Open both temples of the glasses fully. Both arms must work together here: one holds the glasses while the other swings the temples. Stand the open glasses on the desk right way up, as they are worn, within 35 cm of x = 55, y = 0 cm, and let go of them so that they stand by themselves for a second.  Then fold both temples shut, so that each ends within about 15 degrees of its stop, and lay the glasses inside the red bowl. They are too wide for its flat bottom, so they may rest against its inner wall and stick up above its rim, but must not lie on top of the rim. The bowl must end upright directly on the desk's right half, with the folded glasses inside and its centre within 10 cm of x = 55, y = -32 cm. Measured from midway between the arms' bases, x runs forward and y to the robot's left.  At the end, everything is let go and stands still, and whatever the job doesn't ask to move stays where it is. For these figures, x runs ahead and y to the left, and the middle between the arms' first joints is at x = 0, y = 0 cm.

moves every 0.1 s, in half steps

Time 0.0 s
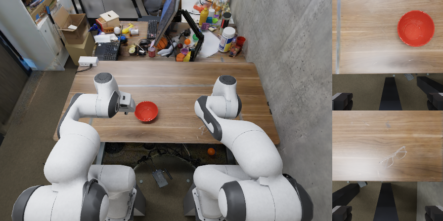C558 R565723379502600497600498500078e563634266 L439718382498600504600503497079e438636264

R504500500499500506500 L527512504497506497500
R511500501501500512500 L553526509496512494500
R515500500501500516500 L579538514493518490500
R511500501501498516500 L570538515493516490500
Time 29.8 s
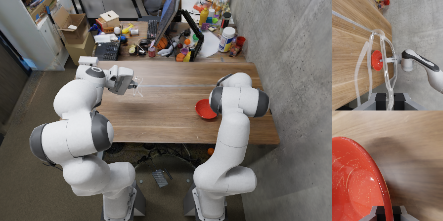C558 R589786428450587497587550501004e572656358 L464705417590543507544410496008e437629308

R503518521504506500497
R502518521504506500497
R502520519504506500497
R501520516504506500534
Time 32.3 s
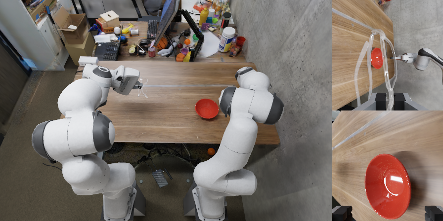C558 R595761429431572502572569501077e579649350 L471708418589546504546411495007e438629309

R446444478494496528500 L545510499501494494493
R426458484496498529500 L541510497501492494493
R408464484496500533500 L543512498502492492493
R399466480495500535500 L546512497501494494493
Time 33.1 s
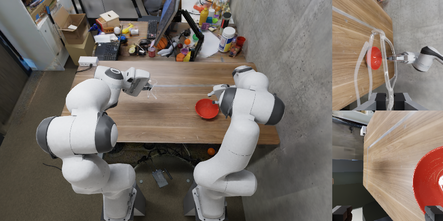C558 R570751428411546500546589501077e578647348 L484711418589546504546411495007e440629311

R403458471497500536500 L546514497501492494493
R403460471497500536500 L546514497501494494493
R403460471497500536500 L544514496501494494493
R403460471497500536500 L544514496503494495493
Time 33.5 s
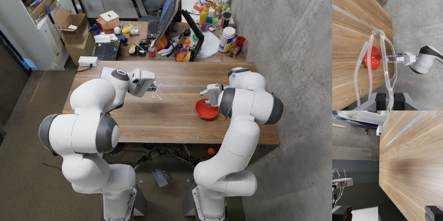C558 R556746427404529500529596501077e576646348 L490713418589546504546411496007e440629312

R405460472497500536500 L532510497503494495493
R405460472497500536500 L521508497503494495493
R405462472497498536500 L510504498503494495493
R405462472497498536500 L503502497503494493493
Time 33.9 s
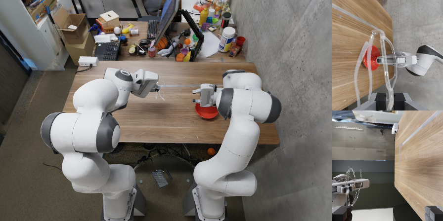C558 R541741426401511501511599501077e575646348 L493714418589546504546411496007e441630313

R405464472497498536500 L503502499503494493493
R406468474497498536500 L503502499503494493493
R434480476496498527500 L501502498503494495493
R433484478496498527500 L502502496503496495493
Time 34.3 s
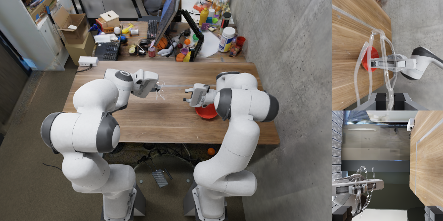C558 R528736424400495501495600501077e573647349 L494714418590544506544410496007e441630313

R427484482496498529500 L500502496
R420482483497496531500 L500500496
R431488483496496527500
R437492484496496522500 L496496498
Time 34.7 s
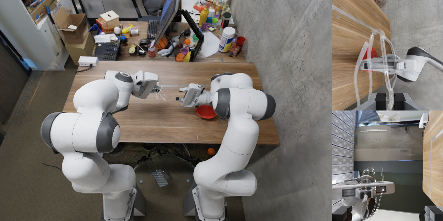C558 R518733424402482501482598502077e572648351 L494715418590543506543410496007e441630313

R448494485497496521500 L496496498
R454492485495496520500 L496496498
R458494485496496518500 L496496498
R462496487496496514500 L498496499
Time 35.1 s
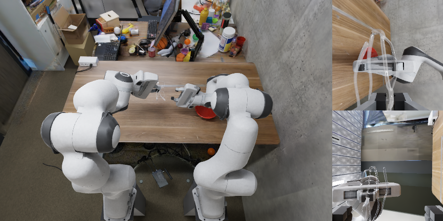C558 R512732424403474502474597502077e571650353 L494715418590543507543410496007e441630313

R466498487497496512500 L498496499
R471498487497494512500 L499496497
R473496487497494512500 L499496497
R475498488497494512500 L501496498
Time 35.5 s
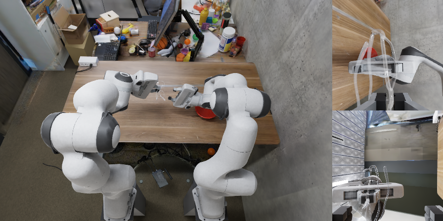C558 R509731423405470501470595501077e570651354 L494715418590543507543410496007e441630313

R474498490498496510500 L501496498
R478500490498496508500
R483502490497496505500
R487502490497494505500
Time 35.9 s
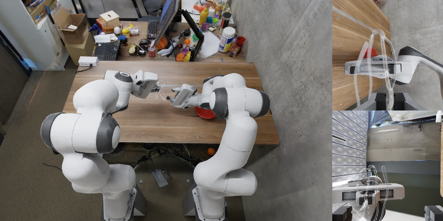C558 R507731423405468502468595502077e570651354 L494714418590543507543410496007e441630312

R491502491496494505500
R491502491497494503500
R491502491497494503500
R493502492497496503500
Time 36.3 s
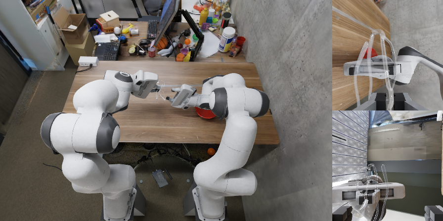C558 R506731423406467501467594501077e570651355 L494714418590543507543410496007e441630312

R495502496
hold
hold
R504498502
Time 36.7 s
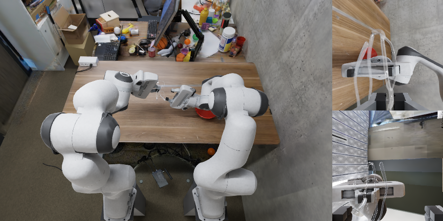C558 R505731422406466500466594500077e569652355 L494714418590543507543410496007e441630312

R503498503
hold
hold
hold
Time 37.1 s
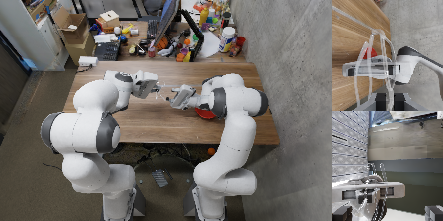C558 R506731422406466500466594500077e569652355 L494714418590543507543410496007e441630312

hold
hold
hold
R475498511501500503500
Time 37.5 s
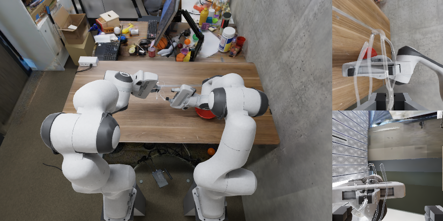C558 R506731422406466500466594500077e569652355 L494714418590543507543410496007e441630312

R452496524502502505500
R431494526
R421496523
R432494515
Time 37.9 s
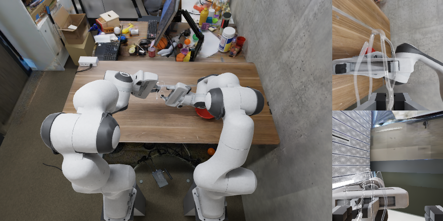C558 R497729425407463500463593501077e566653356 L494714418590543507543410496007e441630312

R446488508
R466488506
R482488505
R483494503
